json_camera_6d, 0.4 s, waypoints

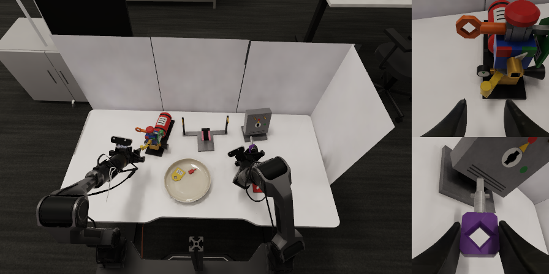R 213 58 1120, 32 -52 79, 73 -39 -56, 32. L -303 56 1029, 15 -28 95, 98 18 -10, 31. Camera 1028, 1 -55 -83
{"right": {"position": [0.213, 0.058, 1.120], "rotation": [-0.601, -0.759, -0.251, 0.730, -0.394, -0.559], "gripper": 0.032}, "left": {"position": [-0.303, 0.056, 1.029], "rotation": [0.142, -0.944, -0.297, 0.978, 0.180, -0.105], "gripper": 0.031}}

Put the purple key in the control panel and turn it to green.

{"right": {"position": [0.248, 0.027, 1.098], "rotation": [-0.895, -0.432, 0.114, 0.230, -0.665, -0.711], "gripper": 0.021}, "left": {"position": [-0.303, 0.056, 1.029], "rotation": [0.143, -0.944, -0.296, 0.978, 0.181, -0.105], "gripper": 0.032}}
